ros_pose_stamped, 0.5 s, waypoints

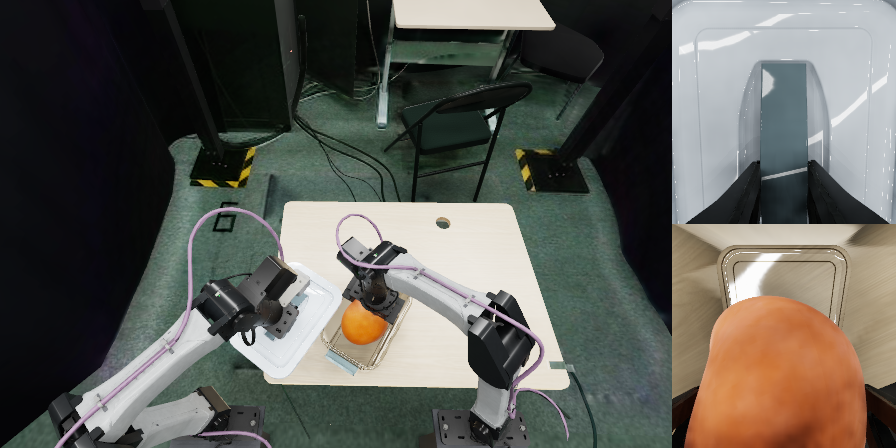R 252 -55 125, 0 0 -100, -51 -86 0, 86. L 197 144 228, 32 -23 -92, -56 -83 1, 24. Camera -80 29 969, 57 1 -82, 2 -100 0
right_pose: {position: {x: 0.2523, y: -0.0553, z: 0.1247}, orientation: {x: -0.965, y: 0.262, z: -0.002, w: 0.000}}
right_gripper: {position: 0.0857}
left_pose: {position: {x: 0.1974, y: 0.1444, z: 0.2276}, orientation: {x: 0.937, y: -0.287, z: 0.188, w: 0.064}}
left_gripper: {position: 0.0237}

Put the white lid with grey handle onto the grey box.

right_pose: {position: {x: 0.2502, y: -0.0574, z: 0.1048}, orientation: {x: -0.964, y: 0.265, z: 0.003, w: -0.009}}
right_gripper: {position: 0.0465}
left_pose: {position: {x: 0.1413, y: 0.1039, z: 0.2006}, orientation: {x: 0.948, y: -0.261, z: 0.175, w: 0.049}}
left_gripper: {position: 0.0000}
